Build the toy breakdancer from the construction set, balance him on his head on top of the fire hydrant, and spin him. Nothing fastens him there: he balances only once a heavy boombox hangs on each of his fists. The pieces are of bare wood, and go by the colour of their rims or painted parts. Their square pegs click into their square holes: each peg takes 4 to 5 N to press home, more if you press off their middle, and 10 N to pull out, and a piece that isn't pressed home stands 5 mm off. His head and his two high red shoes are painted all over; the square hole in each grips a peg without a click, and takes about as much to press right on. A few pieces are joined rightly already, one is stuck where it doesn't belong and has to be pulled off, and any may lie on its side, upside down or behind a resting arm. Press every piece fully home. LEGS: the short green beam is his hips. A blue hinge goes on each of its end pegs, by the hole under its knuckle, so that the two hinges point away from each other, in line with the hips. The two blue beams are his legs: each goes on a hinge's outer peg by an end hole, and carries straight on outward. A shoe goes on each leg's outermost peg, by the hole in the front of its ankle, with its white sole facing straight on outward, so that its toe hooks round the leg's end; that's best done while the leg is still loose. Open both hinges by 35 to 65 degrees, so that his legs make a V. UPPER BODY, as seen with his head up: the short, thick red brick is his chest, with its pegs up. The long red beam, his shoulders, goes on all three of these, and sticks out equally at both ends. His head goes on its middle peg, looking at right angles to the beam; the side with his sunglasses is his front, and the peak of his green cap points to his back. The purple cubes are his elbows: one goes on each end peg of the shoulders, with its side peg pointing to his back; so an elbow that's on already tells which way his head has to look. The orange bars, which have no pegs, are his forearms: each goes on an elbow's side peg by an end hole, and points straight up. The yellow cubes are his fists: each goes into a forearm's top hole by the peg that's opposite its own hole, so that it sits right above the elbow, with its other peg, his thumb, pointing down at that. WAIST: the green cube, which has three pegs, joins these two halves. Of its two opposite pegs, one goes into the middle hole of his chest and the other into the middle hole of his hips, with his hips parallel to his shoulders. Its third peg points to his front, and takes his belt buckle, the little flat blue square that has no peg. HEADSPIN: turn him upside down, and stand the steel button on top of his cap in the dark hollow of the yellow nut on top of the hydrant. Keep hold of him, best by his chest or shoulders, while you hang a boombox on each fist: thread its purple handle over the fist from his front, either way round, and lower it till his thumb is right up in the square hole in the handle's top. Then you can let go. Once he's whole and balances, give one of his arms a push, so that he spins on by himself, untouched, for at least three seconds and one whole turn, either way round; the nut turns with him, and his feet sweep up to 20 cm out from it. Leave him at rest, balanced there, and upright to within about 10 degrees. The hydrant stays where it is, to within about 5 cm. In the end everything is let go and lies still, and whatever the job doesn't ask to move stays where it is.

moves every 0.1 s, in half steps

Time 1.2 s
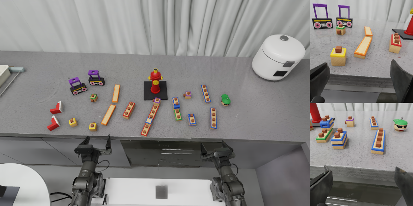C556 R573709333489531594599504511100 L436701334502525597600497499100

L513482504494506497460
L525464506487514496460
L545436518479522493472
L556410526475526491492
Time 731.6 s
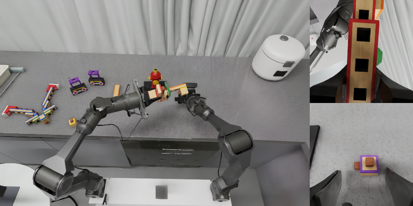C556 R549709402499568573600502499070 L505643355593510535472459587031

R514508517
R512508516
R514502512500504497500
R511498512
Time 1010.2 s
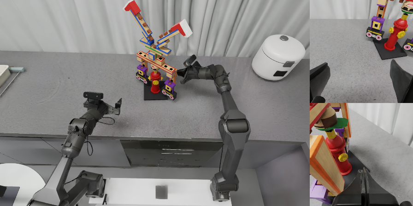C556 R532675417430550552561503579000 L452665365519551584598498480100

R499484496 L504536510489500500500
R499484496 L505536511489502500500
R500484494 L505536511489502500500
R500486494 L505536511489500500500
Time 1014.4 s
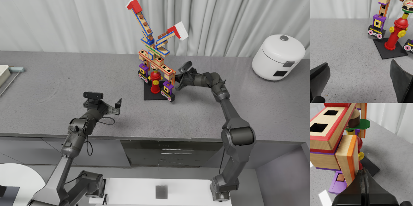C556 R524674404433550555563500577000 L452665365518552584598498480100

R422502381499498504500 L505534511489500500500
R429504371 L507534510489502500500
R470508374 L505534511489502500500
R506512383 L505534511489502500500
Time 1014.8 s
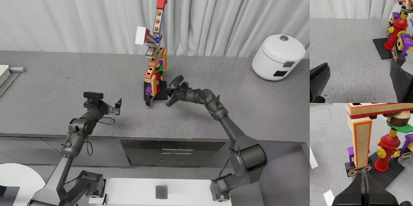C556 R514672380430548554561501579000 L452665365519552584598497480100

R540516400 L505534511490502501500
R554518418496502499500 L504534510490500501500
R546520450494502497500 L504534510489500500500
R534524472493500496500 L503534511489500500500
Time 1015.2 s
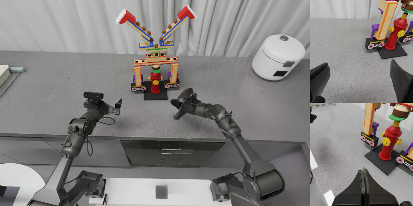C556 R522670365431546556563500578000 L452665365519552584598498479100

R516526493492500497500 L503534511489500500500
R507528504492500497500 L504534510489500500500
R501528510492500497500 L505534511489500500500
R500530511492500497500 L504534510489500500500
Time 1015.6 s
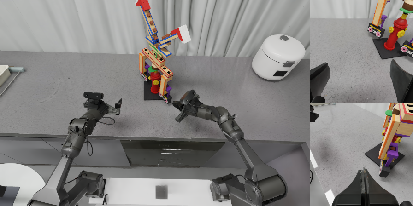C556 R523670363431546556563500578000 L453665365519552584598498479100

R500528514492500497500 L503534511489500500500
R500528514492500497500 L503534511490500501500
R500528514492500497500 L503534511489500500500
R500526514492500497500 L503534511489500500500
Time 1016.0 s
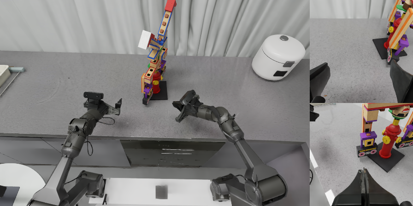C556 R523670363431546556563500578000 L453665365519552584598498479100

R500528514492500497500 L503534511489500500500
R500528514492500497500 L504534510489500500500
R500528514492500497500 L504534510489500500500
R500526514492500497500 L505534511489500500500
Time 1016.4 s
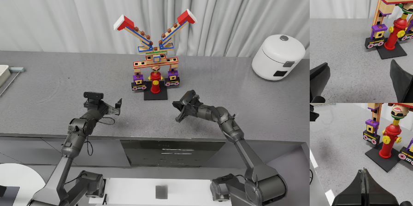C556 R523670363431546556563500578000 L453665365519552584598498479100

R500528514492500497500 L503534511489500500500
R498526513492500497500 L503534511490500501500
R498526513492500497500 L503534511490500501500
R498524513492500497500 L503534511489500500500
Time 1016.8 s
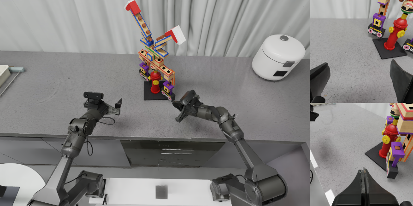C556 R523670363431546556563500578000 L453665365519552584598498479100

R498524513493500496500 L503534511489500500500
R498524513493500496500 L503534511489500500500
R498524513493500496500 L504534510489500500500
R498524513494500497500 L504534510489500500500
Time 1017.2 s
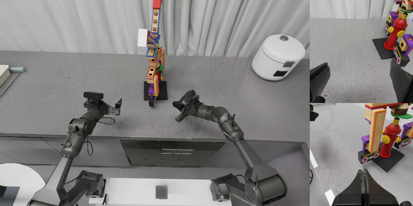C556 R523670363431546556563500578000 L453665365519552584598498479100

R498524513494498497500 L505534511489500500500
R498524513493498496500 L503534511489500500500
R498524513492500497500 L503534511490500501500
R498524513492500497500 L503534511490500501500
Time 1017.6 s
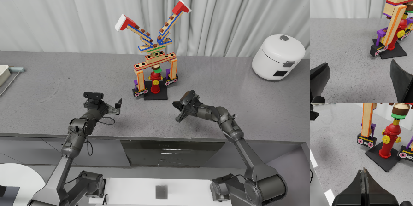C556 R523671363431546556563499578000 L453665365519552584598498479100

R500524511492500497500 L503534511489500500500
R500522511493500498500 L503534511490500501500
R498524513493500498500 L503534511490500501500
R498524513492500497500 L503534511489500500500
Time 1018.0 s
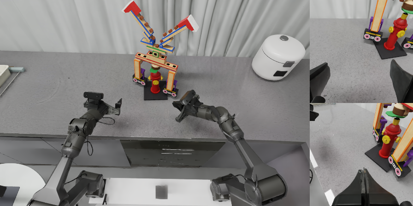C556 R523670363431546556563500578000 L453665365519552584598498479100

R500524511492500497500 L503534511489500500500
R500524511492500497500 L503534511489500500500
R498524513492500497500 L504534510489500500500
R498524513492500497500 L504534510489500500500
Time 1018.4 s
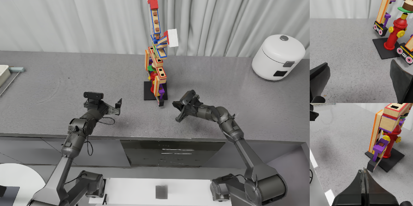C556 R523670363431546556563500578000 L453665365519552584598497479100

R500524511492500497500 L504534510489500500500
R500524511493500496500 L503534511490500501500
R500524511493500496500 L503534511490500501500
R500524511493500496500 L503534511490500501500
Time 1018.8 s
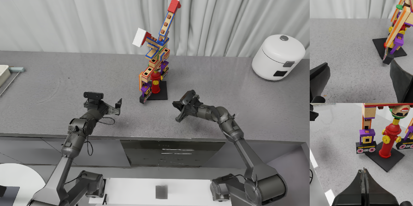C556 R523671363431546556563500578000 L453665365519552584598497479100

R498522513494500497500 L503534511490500501500
R498522513494500497500 L503534511490500501500
R498518510494500497500 L503530509490500501500
R500516508 L503518506494500500500
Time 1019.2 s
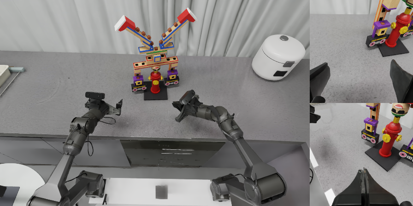C556 R523672364431547555563500578000 L453669366519555582598497479100

R500514508 L503508503
R500514508 L501504501
R500514508 L501504501
R500514508 L501504501
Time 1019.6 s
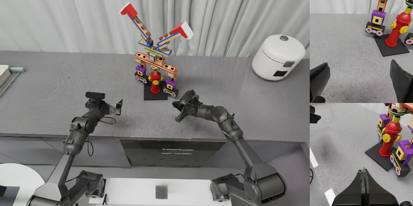C556 R523672364431547555563500578000 L453669367519555581598497479100

R500514508 L501504501
R500514508 L501504501
R500510506 L501504501
R500504503 L501504501
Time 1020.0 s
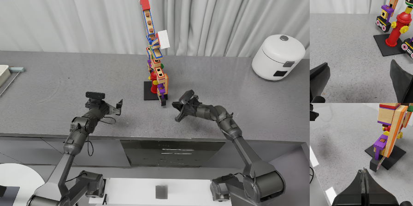C556 R523674365432549554563501578000 L453669367519555581598497479100

hold
hold
hold
hold
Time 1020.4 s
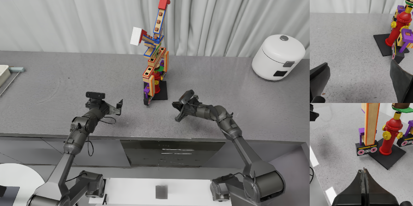C556 R523674365432549554563501578000 L453669367519555581598497480100

hold
hold
hold
hold
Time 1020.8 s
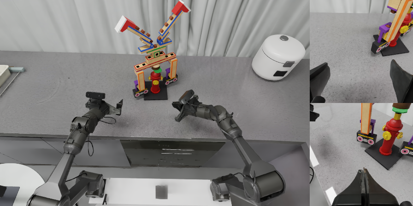C556 R523673365432549554563501578000 L453669367519555581598497480100

hold
hold
hold
hold
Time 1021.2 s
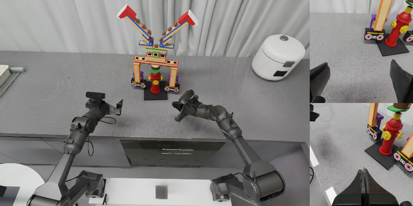C556 R523673365432549554563501578000 L453669367519555581598497480100

hold
hold
hold
hold
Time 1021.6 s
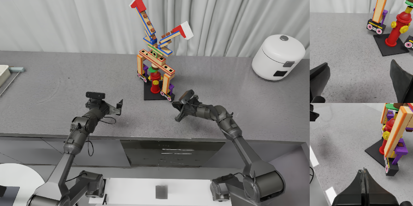C556 R523673365432549554563501578000 L453669367519555581598497480100

hold
hold
hold
hold
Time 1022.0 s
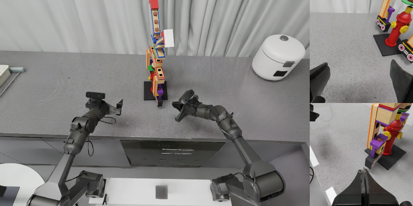C556 R523673365432549554563501578000 L453669367519555581598497480100

hold
hold
hold
hold
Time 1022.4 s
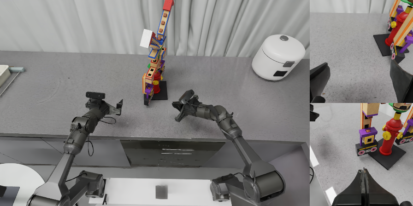C556 R523673365432549554563501578000 L453669367519555581598497480100

hold
hold
hold
hold
